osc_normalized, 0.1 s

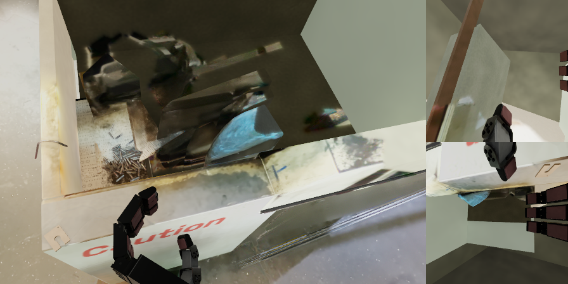R 434 -162 68, 59 15 -79, 75 26 61, 73, tips -29 89 163, -14 166 190, -18 189 166, -16 209 138. L 355 488 87, 79 1 -61, -61 -2 -79, 122, tips -34 -91 164, 69 -223 214, 64 -250 188, 61 -267 155. Camera 289 -115 700, 44 -25 -86, -26 -95 14

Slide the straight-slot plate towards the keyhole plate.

[0.002, 0.007, 0.001, 0.000, 0.000, 0.000, -0.24, 0.000, 0.000, 0.000, 0.000, 0.000, 0.000, 0.000, 0.000, 0.000, 0.000, 0.000, 0.000, 0.000, 0.000, 0.000, 0.000, 0.000, 0.000, -1.00, 0.000, 0.000, 0.000, 0.000, 0.000, 0.000, 0.000, 0.000, 0.000, 0.000, 0.000, 0.000]
